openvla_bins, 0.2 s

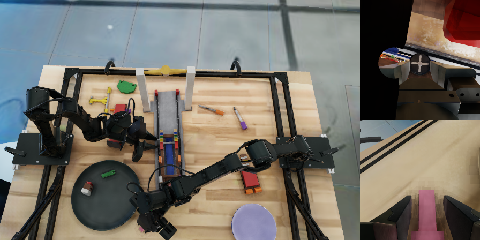R -126 372 940, -52 74 43, -70 -66 27, 32. L -101 91 1056, 86 28 43, -6 -77 64, 33. Camera 1037, 2 -40 -92

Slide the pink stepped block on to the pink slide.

127 128 128 129 128 128 0 128 128 128 128 128 128 0
